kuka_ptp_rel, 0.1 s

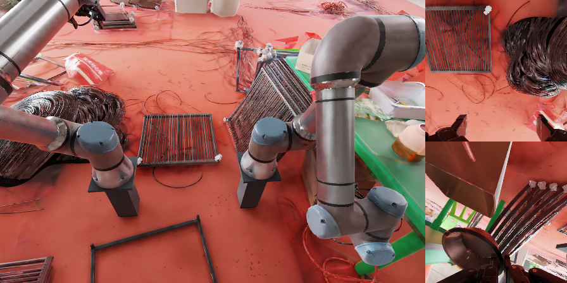R joints -85 -73 123 -68 -75 -201, -143 -516 404, 94 -19 -28, 6 90 -42, 9. L joints 71 -126 111 -103 -81 -15, 376 355 734, 50 -1 -87, 1 100 0, 87. Camera -571 2 1057, 69 -11 -71, -11 -99 6

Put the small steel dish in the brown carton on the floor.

R: PTP_REL {A1 2.09, A2 0.34, A3 1.77, A4 -2.82, A5 2.76, A6 0.94}
R: GRIP(0.0)
